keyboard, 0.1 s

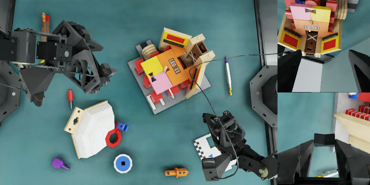R 229 717 70, -39 70 59, -36 -71 61, 27. L -64 524 186, 49 85 21, -51 8 86, 62. Camera 784, 3 98 21, 100 -3 0

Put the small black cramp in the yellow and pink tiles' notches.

R> a3 r2 i2 q5 l5 x27 L> x1
